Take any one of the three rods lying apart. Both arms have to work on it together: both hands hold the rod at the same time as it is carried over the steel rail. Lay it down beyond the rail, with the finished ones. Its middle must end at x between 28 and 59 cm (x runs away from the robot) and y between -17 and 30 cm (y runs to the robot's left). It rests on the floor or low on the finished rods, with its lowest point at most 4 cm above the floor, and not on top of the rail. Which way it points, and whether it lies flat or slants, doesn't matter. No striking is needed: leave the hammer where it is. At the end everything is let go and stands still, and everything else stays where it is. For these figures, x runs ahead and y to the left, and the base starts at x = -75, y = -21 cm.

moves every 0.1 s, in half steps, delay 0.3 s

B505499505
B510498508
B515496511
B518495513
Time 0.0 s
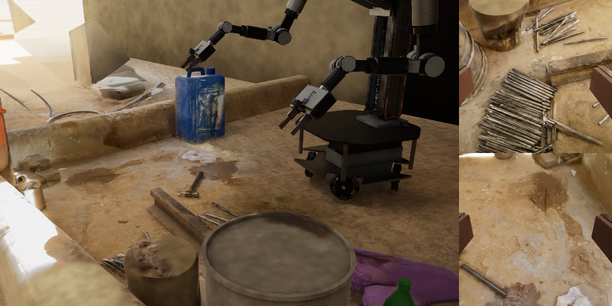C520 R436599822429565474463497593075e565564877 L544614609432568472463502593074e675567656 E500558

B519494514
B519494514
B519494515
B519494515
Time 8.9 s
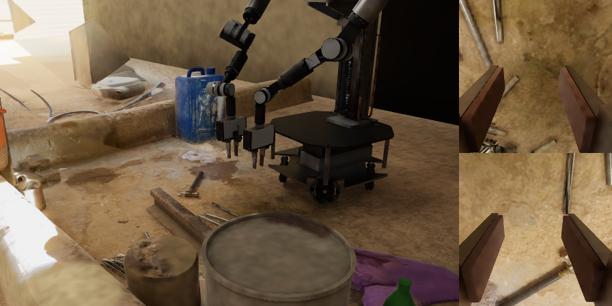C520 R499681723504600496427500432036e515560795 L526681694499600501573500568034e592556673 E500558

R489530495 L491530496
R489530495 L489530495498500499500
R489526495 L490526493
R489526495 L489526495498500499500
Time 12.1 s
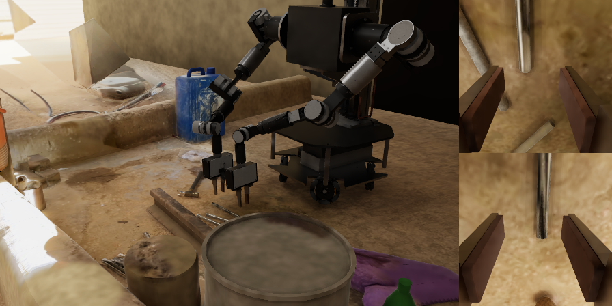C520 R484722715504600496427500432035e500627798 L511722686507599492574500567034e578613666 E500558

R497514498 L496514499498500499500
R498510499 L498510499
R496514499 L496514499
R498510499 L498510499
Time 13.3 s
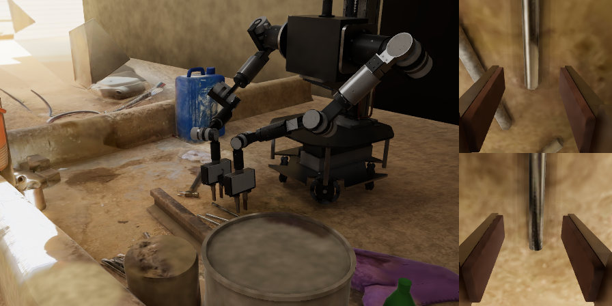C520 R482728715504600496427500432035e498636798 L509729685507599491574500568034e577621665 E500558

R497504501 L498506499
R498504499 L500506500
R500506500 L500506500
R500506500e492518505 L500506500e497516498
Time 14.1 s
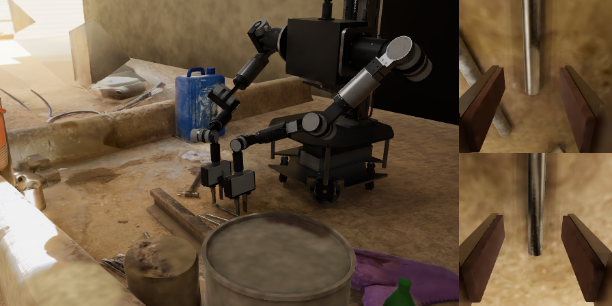C520 R482730715504600496427500432035e497639798 L509731685507599491574500568034e577624665 E500558

Re495514504
hold
hold
hold
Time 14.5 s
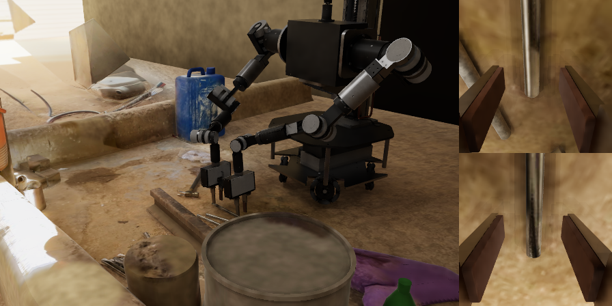C520 R482731714504600496427500432035e497640798 L509731685508599491574500567034e577626665 E500558

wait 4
R500506500 L500506500504500505500
R500510500 L500510500509500508500
R500510500 L501512498510500507500
R500510500 L500510500508500505500e530536498
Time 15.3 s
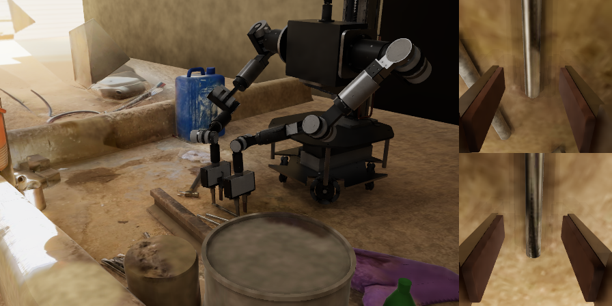C520 R482731714504600496427500432035e497640798 L509731685508599491574500568034e577626664 E500558

R500510500 L500510500506500506500e533540507
R502508501 L504512505507500504500
R503508499 L502510501505500503500
R501508498 L500508500502500504500
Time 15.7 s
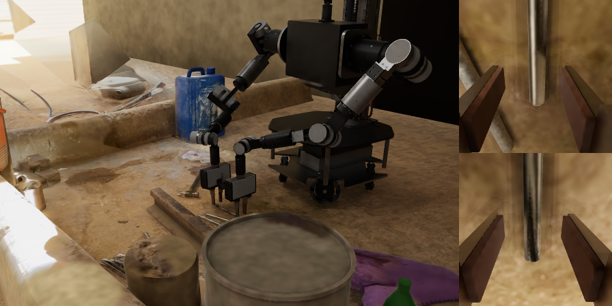C520 R481733714504600496426500432035e497640798 L508733685501600498574501567034e583633659 E500558

R500506500 L500506500503500502500e519522515
R500506500 L500506500e519520519
R500506500 L502508504503500502500
R503504499 L502506501
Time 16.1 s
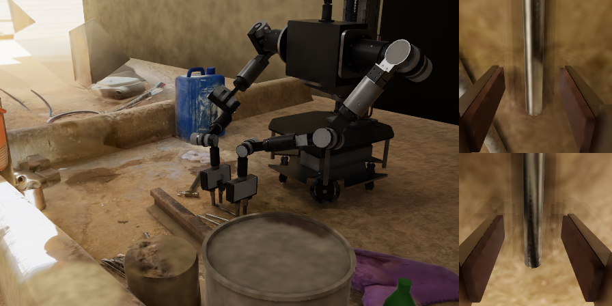C520 R481735714504600496426500432035e498640797 L508735685498600501574501567034e587637659 E500558

R501504498 L502506501502500501500
R500504500
R500504500 L500504500
R500506500 L500506500
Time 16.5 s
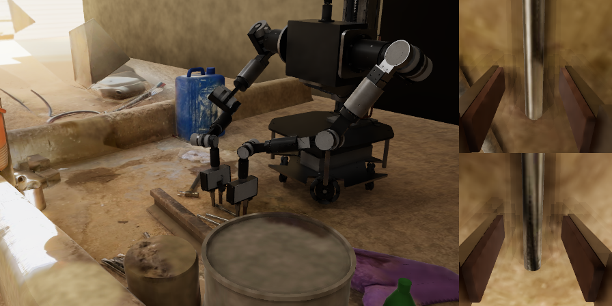C520 R481736714504600496426500432035e498640797 L508736685497600503574500568034e589639661 E500558

R502506501 L500506500502500501500e509510508
R503506499 L500504500e510510507
R501504498 L502504504
R500504500 L502504501
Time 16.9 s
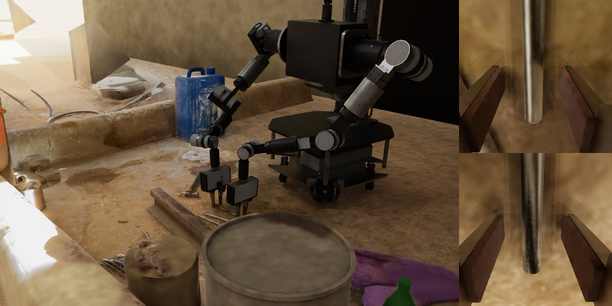C520 R481737714504600496426500432035e498640796 L508737685496600503574500568034e590639661 E500558

R500506500 L500506500
L500504500
R503500499500500500465 L500500500500500500466
R502500501500500500465 L500500500500500500466
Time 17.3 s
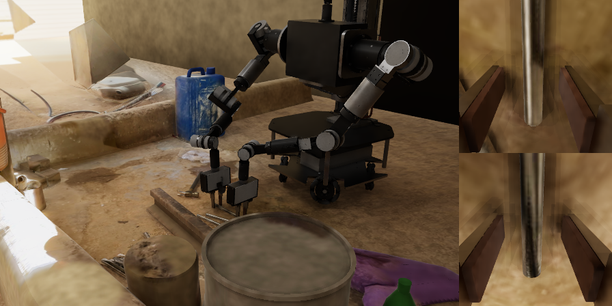C520 R481738714504600496426500432035e499640796 L508738685496600504574500568034e590640662 E500558

R500502500500500500488 L500502500500500500489
R500502500500500500491 L500502500500500500490
R500502500500500500491 L500500500500500500490
R500502500500500500491 L500500500500500500490
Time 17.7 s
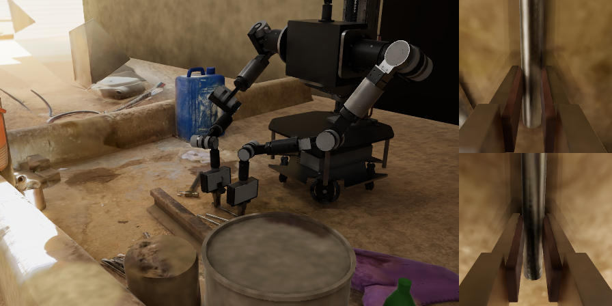C520 R482738714504600496426500432010e499640796 L508738685496600504574500568010e590640662 E500558

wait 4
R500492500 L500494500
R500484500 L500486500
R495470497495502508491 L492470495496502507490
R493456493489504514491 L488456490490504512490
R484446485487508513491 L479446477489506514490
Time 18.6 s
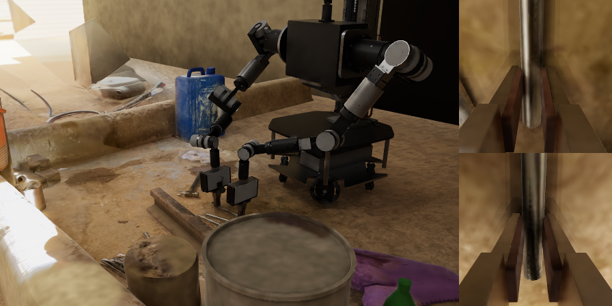C520 R482737714504600496426500432011e498640797 L508737685496600504574500568010e591641661 E500558

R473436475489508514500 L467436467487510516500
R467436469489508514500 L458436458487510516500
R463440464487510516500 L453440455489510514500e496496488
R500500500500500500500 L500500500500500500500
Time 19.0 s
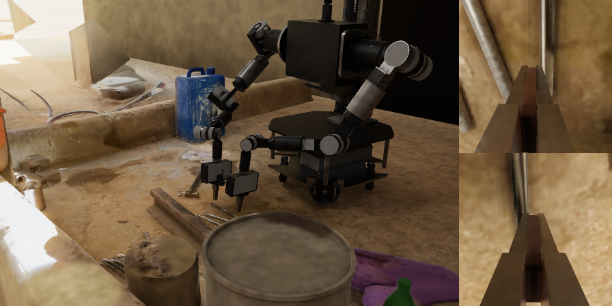C520 R479726712494599489424488436000e495643803 L504726682487599497576512564000e594643658 E500558

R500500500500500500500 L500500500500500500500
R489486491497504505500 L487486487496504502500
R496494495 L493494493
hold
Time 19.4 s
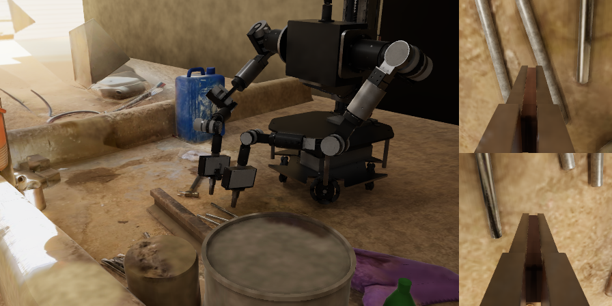C520 R475719708488598485423481439000e493642803 L499719677481598493577519560000e594643656 E500558

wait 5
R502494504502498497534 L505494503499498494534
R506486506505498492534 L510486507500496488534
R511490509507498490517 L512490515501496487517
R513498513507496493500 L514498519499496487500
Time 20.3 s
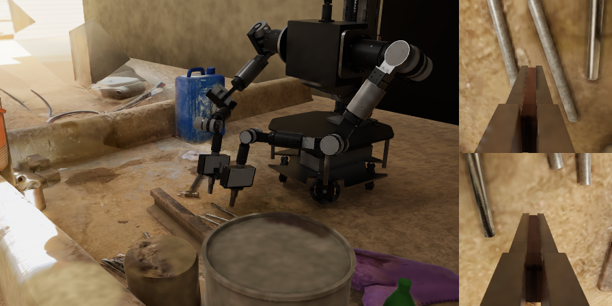C520 R474717707487598484422480440009e493641803 L498717675481598492578520559009e593642656 E500558

R513508513506496494500 L514506519499496490500
R513512513504496493500 L515512517499496490500
R511514512504498493500 L516514515499496490500
R508518510503498495500 L510518514500496493500
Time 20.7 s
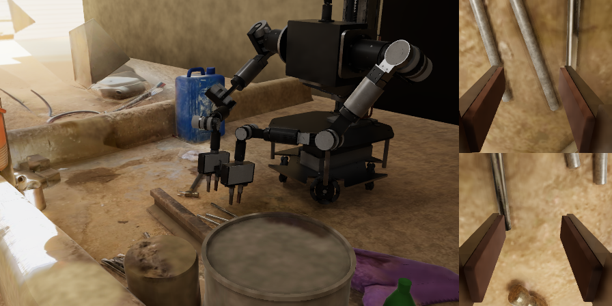C520 R476716710493599489423488438034e492640802 L501716678491599491578512562034e588638659 E500558

R507522507502498497500 L508522510502498494500
R507522507502498497500 L509520508502498494500
R507520507502498497500 L507518507499498494500
R506518506504498498500 L507516507499498494500
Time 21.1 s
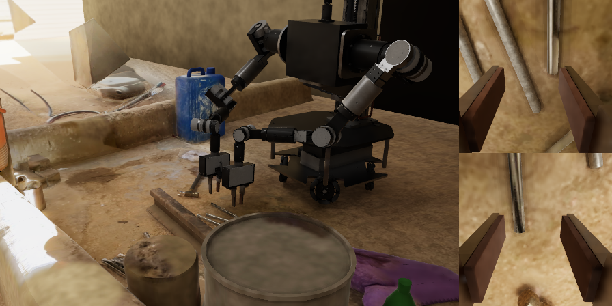C520 R478719712498600492423493436034e493640802 L504720681498600491577507564034e586636663 E500558

R505516503 L504516505
R503514499501500498500 L501516503
R502514501 L502514501499498497500
R502512501501498498500 L502514501
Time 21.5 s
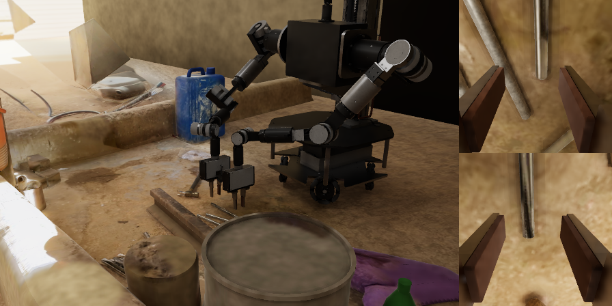C520 R480724713500600494424496435034e494641801 L506724683502600491576504565034e584634666 E500558

R502512501 L500510500
R500512500 L503510499499500497500
R502510501501500498500 L502510501e483480494
R502508501 L499508497
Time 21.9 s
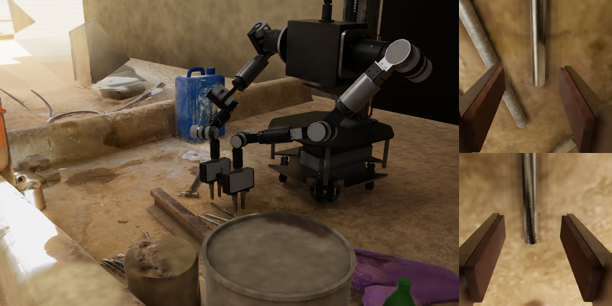C520 R480726714501600494424497435034e495641800 L506727683504599491576503565034e582632666 E500558

R500508500 L499508497501498498500
R502508501 L500508500
R502508501501498498500 L498504499
R502506501 L500506500
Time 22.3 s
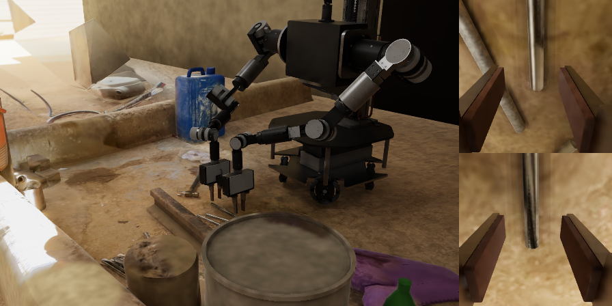C520 R480728714502600495424498435034e496640799 L507729684505599491576502565034e580630665 E500558

R500504500 L500506500498500499500
R500506500 L503504499e485482497
R500506500 L499502497
R502504501 L499506497
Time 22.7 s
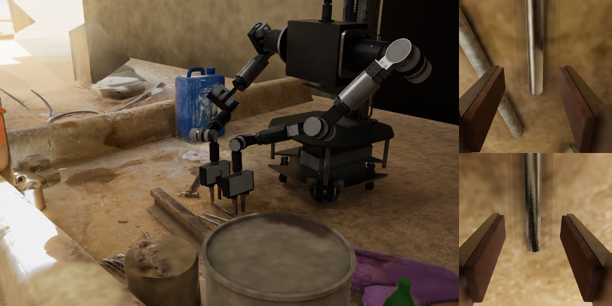C520 R480730714502600495424499434034e496640799 L507730684506599491575501566034e578627665 E500558

R502504501 L500506500501500498500
R500506500501500498500 L502504501
R500506500 L500504500
R500504500e500512500 L500506500e498510499
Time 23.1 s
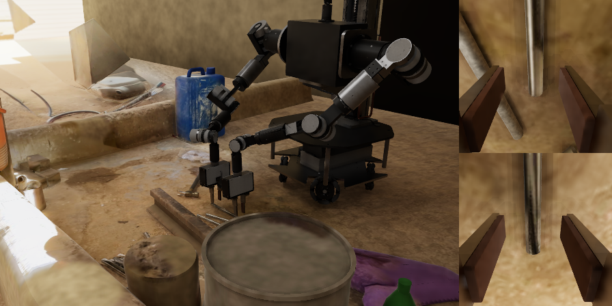C520 R480731714502600495425499434034e496640798 L507731683506599491576502566034e577625665 E500558

R502504501e500514500 L502506501499498497500
R502508501 L499508502
R500504500 L500504500
R498506499 L498506499
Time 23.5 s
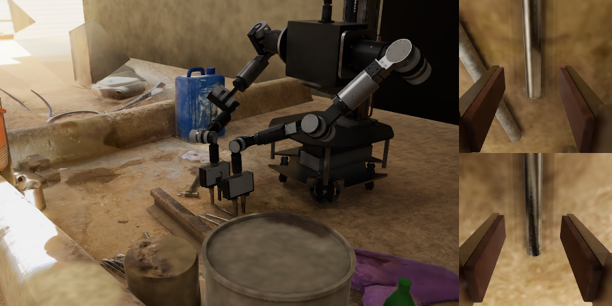C520 R480731714503600496425500434034e496641798 L507732684507599491576501565034e576625665 E500558

hold
hold
hold
R500506500 L499504502504500505500
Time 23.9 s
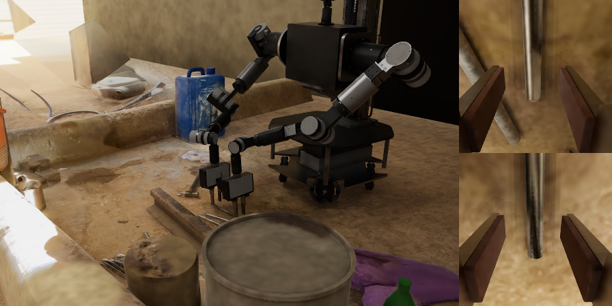C520 R480732714503600496424500434034e496643798 L507733684508599491575500566034e576627664 E500558

R498510499 L499508502509500508500
R500510500501498498500 L503512499508500505500
R500508500 L501510498507498504500e530538498
R498506499 L501510498506498506500e536542504
R500506500 L504512505507500504500
